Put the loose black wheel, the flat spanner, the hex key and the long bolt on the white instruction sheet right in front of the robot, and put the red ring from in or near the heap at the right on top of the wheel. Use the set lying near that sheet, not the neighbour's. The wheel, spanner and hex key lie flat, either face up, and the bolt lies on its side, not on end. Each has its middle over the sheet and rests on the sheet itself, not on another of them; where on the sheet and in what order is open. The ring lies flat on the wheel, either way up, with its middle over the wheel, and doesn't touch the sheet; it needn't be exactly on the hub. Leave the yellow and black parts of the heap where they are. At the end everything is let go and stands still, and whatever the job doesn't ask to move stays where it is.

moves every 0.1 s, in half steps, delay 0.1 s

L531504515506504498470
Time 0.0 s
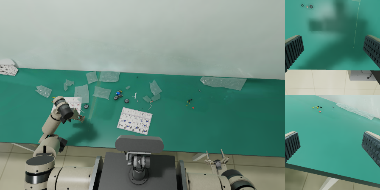C562 R615788309505535593596471505077e586736180 L390792355498600500600502496076e366755317

L561508529512508497470
L584510540518512495477e517494515
L600512549522514493494e521494517
L598514549520514495500
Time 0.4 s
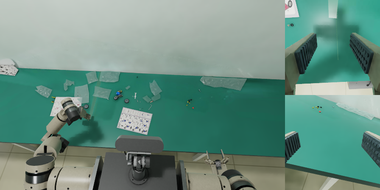C562 R615788309505535593596471505076e586736180 L407795364502599513599499488046e371756319

L604516551520514495500
L602514551522514495500
L602514551522516495500
L604516551520516495500
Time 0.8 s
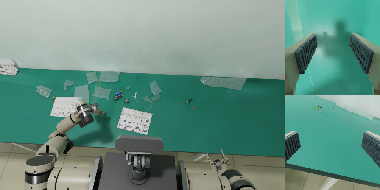C562 R615788309505535593596471505076e586736180 L430798376509595529597498477046e381757321

L602516551520514495500
L600518551522514495500
L603520553522514495500e562518489
L590520550518512495500e561520485
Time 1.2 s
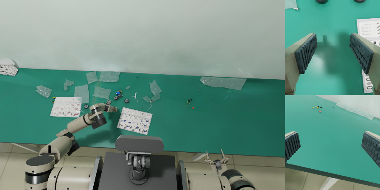C562 R615788309505535593596471505076e586736180 L453801389516588544594500466046e391758322

L580520544516512495500
L560520537510508498500
L541520530
L521510517e530504493
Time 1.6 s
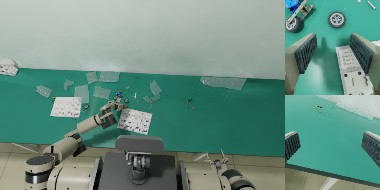C562 R615788309505535593596471505076e586736180 L466806398521585549592500461046e401760321

L504500504e514510489
hold
hold
hold
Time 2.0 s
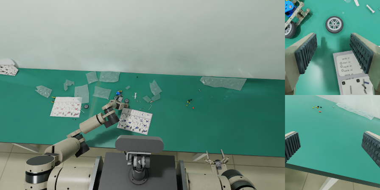C562 R615788309505535593596471505076e586736180 L467806398521585549592500461046e405759321

L511512520502494498500
L522522543502490500500
L524522545500490500500
L522518541500490500500
L513520527500494500500
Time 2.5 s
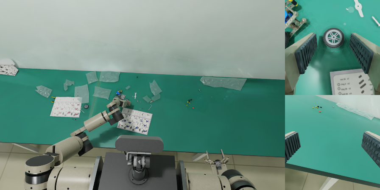C562 R615788309505535593596471505076e586736180 L471811407517584551595500468046e411756322

L507520514
L502516504
L500508500
L500504500
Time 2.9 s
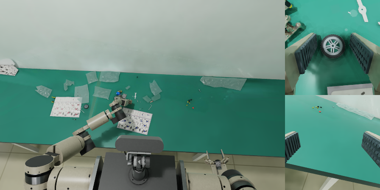C562 R615788309505535593596471505076e586736180 L472814409517584551595500469046e413754323

hold
hold
hold
L500500500500500500474
L500500500500500500474
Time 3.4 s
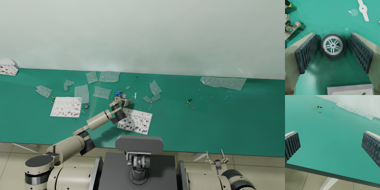C562 R615788309505535593596471505076e586736180 L472814409517584551595500469038e413754323

L500500500500500500483
L500500500500500500487
L500500500500500500487
L500500500500500500487
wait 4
L509482488
L517464477
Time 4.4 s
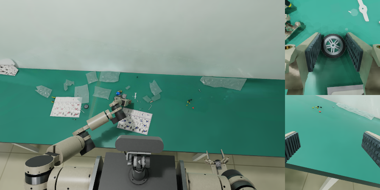C562 R615788309505535593596471505076e586736180 L473813408517584551595500469034e414754322

L538464448500504500490
L557468423500508500490
L566480413500510498490
L570490407500510500490
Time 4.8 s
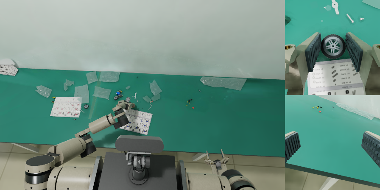C562 R615788309505535593596471505076e586736180 L483806393519584551593500465034e418758318

L572498405500510500490
L570504407500512498490
L566512409498510500490e546528446
L562516413498510500490e549526440
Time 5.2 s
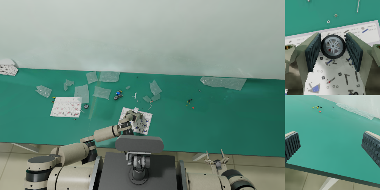C562 R615788309505535593596471505076e586736180 L498806373522584549591500458034e425763310

L553522427500506500490
L540526446
L524526467
L511526481
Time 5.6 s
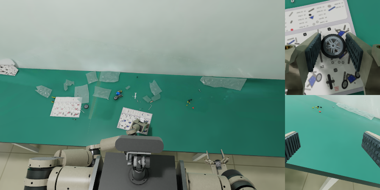C562 R615788309505535593596471505076e586736180 L507811361524584549589501455034e432766301

L504514492
L502504498
hold
hold
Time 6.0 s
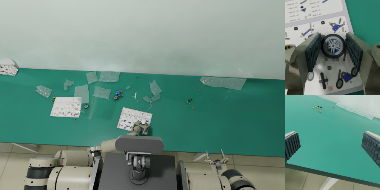C562 R615788309505535593596471505076e586736180 L508813360524584548589501455034e432767299

hold
L500500500500500500514
L500500500500500500512
L500496500500500500510
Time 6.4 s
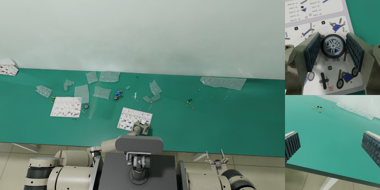C562 R615788309505535593596471505076e586736180 L508813360524584548589501455043e433767299

L500494500e509504484
L493472516500498498500e510498492
L485452529502496498500
L473456565514484495500
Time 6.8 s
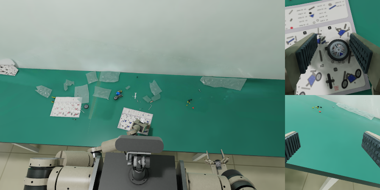C562 R615788309505535593596471505076e586736180 L506807364523584549590500457045e433767299

L462470596522474493500
L455488604524472495500
L455498606524472495500
L460506594520474495500
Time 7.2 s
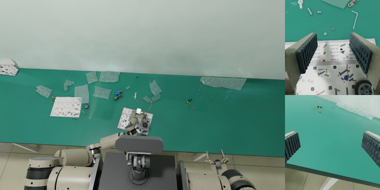C562 R615788309505535593596471505076e586736180 L497803386515572567597501477045e432765303

L468512586518476495500
L479516567514484497500
L488516549508492500500
L495508524
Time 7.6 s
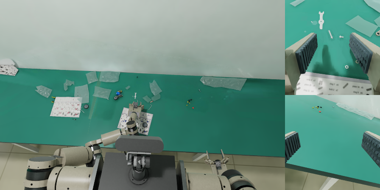C562 R615788309505535593596471505076e586736180 L492807401508565576599500490045e431762306

L498500506
hold
hold
hold
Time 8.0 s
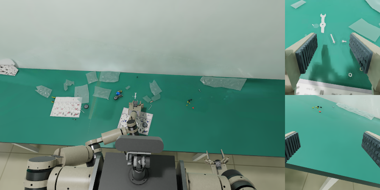C562 R615788309505535593596471505076e586736180 L492807402508564576599500490045e432759309

L501518528496500500474
L503534558490500500474
L500524542494498500482
L497510518
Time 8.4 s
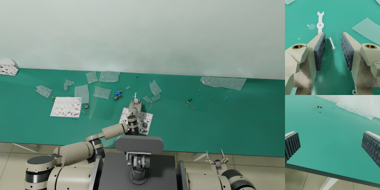C562 R615788309505535593596471505076e586736180 L492812409507568573600499491019e434753313

L500512506
L500506502
L500504502
hold
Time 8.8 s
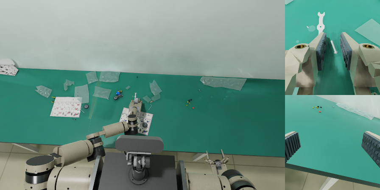C562 R615788309505535593596471505076e586736180 L493814410507567573600500491019e434750315

hold
hold
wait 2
L500502500
hold
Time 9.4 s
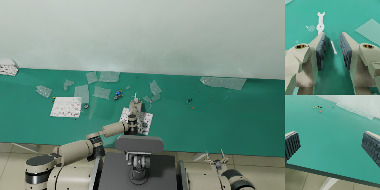C562 R615788309505535593596471505076e586736180 L493814410507567574600500490019e434750315

hold
hold
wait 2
L500500498500500500480
L500500498500500500480
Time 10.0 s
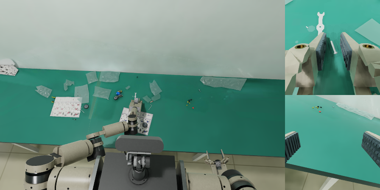C562 R615788309505535593596471505076e586736180 L493814410507567574600500491010e434750315

L500500500500500500490
hold
hold
hold
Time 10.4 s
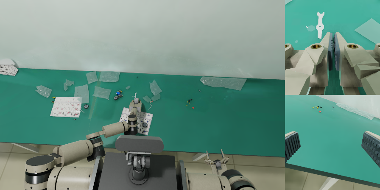C562 R615788309505535593596471505076e586736180 L493814410507567574600500490002e433751315

L496494494
L492488490
L489482476500502500498
L486474463500504500498
L485476435498512500498e462574454
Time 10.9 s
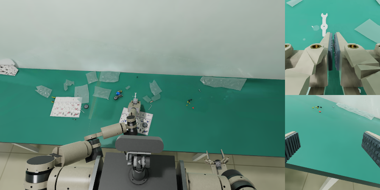C562 R615788309505535593596471505076e586736180 L490809405508567574599500489002e428758312

L486480415500518500498e457582436
L488494408500516498498
L492506412498518500498
L495518430498512500498
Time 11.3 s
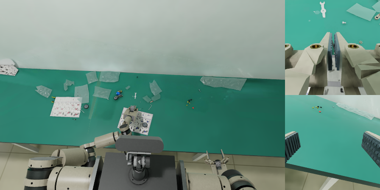C562 R615788309505535593596471505076e586736180 L488807386518567572597500476003e420772301

L498528448500506500497e497538434
L499528470e509530438
L499528484
L500514496
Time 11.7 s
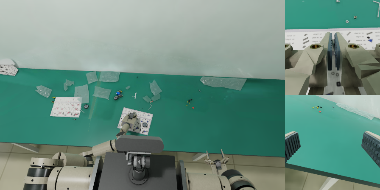C562 R615788309505535593596471505076e586736180 L488812379520567571596500473003e418777293

hold
hold
hold
L500500500500500500518
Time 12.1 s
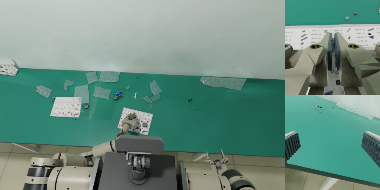C562 R615788309505535593596471505076e586736180 L488813379520568571596500473003e418778292

L500500500500500500518
L500496500500500500515
L500494500e515504477
L499470518e524494491
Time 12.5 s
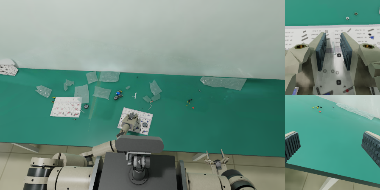C562 R615788309505535593596471505076e586736180 L487812379520567571596501473020e419777293

L500448534502498498500
L500456578508494498500
L497476612508492498500
L497492612508490500500
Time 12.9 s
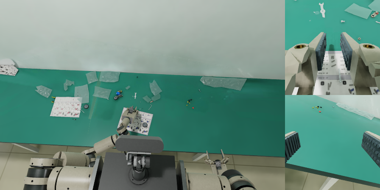C562 R615788309505535593596471505076e586736180 L487804395518565574597500476020e423772298

L499506602508490500500
L500514578506494500500e499454558
L501516556e496460550
L499506530
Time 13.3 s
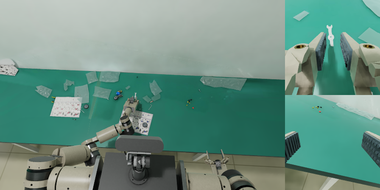C562 R615788309505535593596471505076e586736180 L487807413515561578598500481020e425763309

L500500506
hold
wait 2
L505516530
L509532558
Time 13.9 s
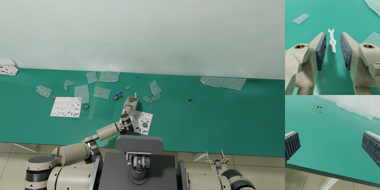C562 R615788309505535593596471505076e586736180 L488809416515561578598500481020e426759313

L504526540
L501516516
L500510506
L500506502
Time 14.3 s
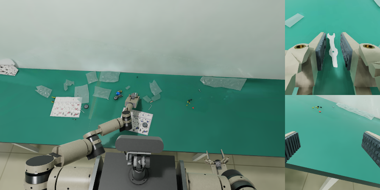C562 R615788309505535593596471505076e586736180 L488813422515561578598500481020e430752317

L500506500
hold
hold
hold
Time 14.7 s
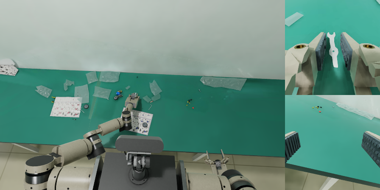C562 R615788309505535593596471505076e586736180 L488814422515561578598500481020e430751317

hold
hold
hold
L500502500
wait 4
L500500500500500500480
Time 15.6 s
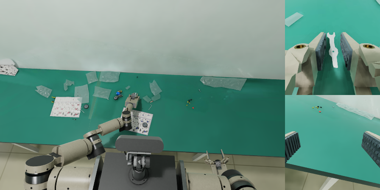C562 R615788309505535593596471505076e586736180 L488814422515561578598500481020e430751317

L500500500500500500480
L498500500500500500488
L498500500500500500488
L500500500500500500488
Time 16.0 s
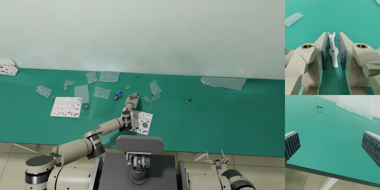C562 R615788309505535593596471505076e586736180 L488814422515561578598500481012e430751317

hold
L498498496
L496494492
L491494488
L489492486
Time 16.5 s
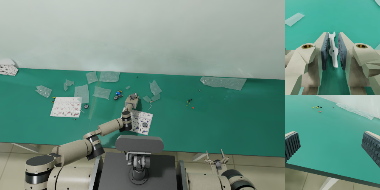C562 R615788309505535593596471505076e586736180 L488813420515561578598500481012e428755315

L489492482
L487490479
L482482465e463538486
L480476453e459542480
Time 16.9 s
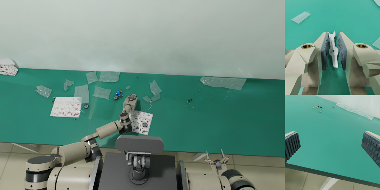C562 R615788309505535593596471505076e586736180 L484809415514561578598500482012e423762311

L475480427
L469482401
L471496395
L473506397
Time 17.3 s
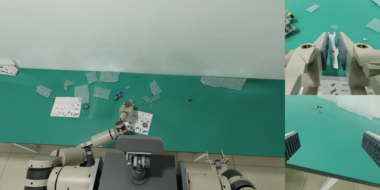C562 R615788309505535593596471505076e586736180 L478806396514561578598500482013e415773301

L478520417e488548414
L485530437e498540416
L490532460
L495530482
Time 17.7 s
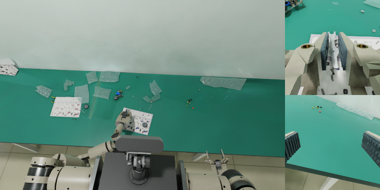C562 R615788309505535593596471505076e586736180 L475811383515561578598500481013e413781288

L498516494e503508476
L500504498e507504482
hold
hold
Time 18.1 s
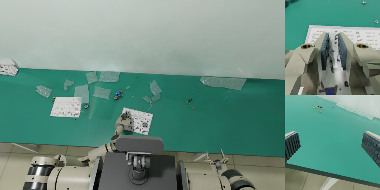C562 R615788309505535593596471505076e586736180 L475813382515561578598500481013e413782285

hold
L498498500500500500514
L498498500500500500508
L500498500500502500506
L500496500e513502481
